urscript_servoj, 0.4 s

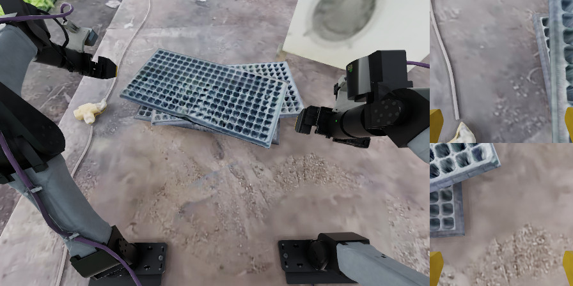R joints 1 70 59 -51 9 16, 292 -270 167, 45 -14 -88, -30 -95 0, 93. L joints 22 132 127 -54 26 32, 548 390 170, 60 -23 -77, -32 -95 3, 93. Camera 52 12 553, 47 1 -88, -2 -100 -2
servoj([0.0184, 1.2285, 1.0245, -0.8918, 0.1522, 0.2841]) # right
rq_move(0) # right
servoj([0.3771, 2.2983, 2.2242, -0.9427, 0.4516, 0.5586]) # left
rq_move(0) # left

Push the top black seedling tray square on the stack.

servoj([0.0644, 1.2401, 0.7958, -0.5985, 0.2314, 0.3959]) # right
servoj([0.3949, 2.5566, 2.4234, -0.8553, 0.5576, 0.6315]) # left
